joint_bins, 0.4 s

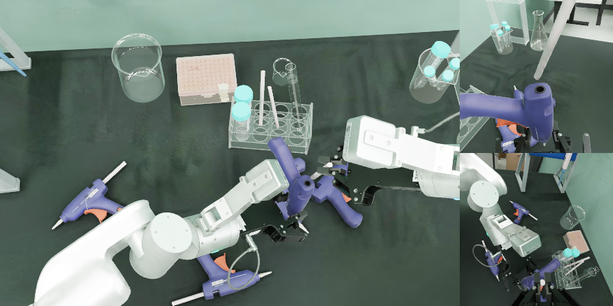R joints 86 64 -63 -121 60 51 36, 386 -52 377, 35 69 -63, 93 -19 30, 6. L joints -40 43 61 -112 -45 33 -10, 415 -29 161, 40 -77 -50, -89 -46 1, 30. Camera 68 78 1071, 44 -1 -90, -2 -100 0

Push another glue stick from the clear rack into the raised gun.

124 127 126 128 128 126 125 0 128 128 128 128 128 128 128 0
